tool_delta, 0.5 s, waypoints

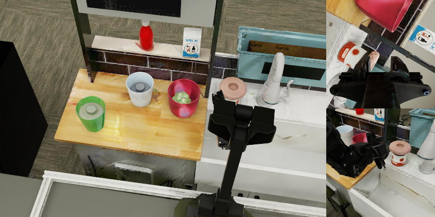R 151 852 629, -4 28 96, -47 -85 23, 33. Camera 1091, 0 82 58, 100 0 0

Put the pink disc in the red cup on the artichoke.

R479459502470487556499
